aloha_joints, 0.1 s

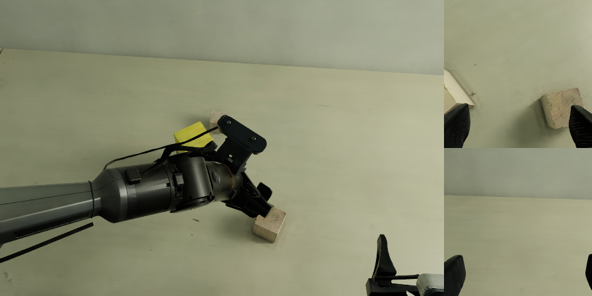R joints 3 1 -1 -10 18 5, 179 -312 200, 98 -3 -22, -2 -100 8, 100. L joints -59 102 -70 24 33 -40, 286 -46 152, 48 -30 -82, -54 -84 -1, 83. Camera -11 -45 702, 55 6 -83, 11 -99 0
[-1.027, 1.789, -1.229, 0.410, 0.570, -0.690, 0.83, 0.057, 0.013, -0.025, -0.183, 0.319, 0.082, 1.00]

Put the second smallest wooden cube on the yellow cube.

[-1.122, 1.892, -1.317, 0.518, 0.655, -0.950, 0.82, 0.057, 0.013, -0.025, -0.183, 0.319, 0.082, 1.00]
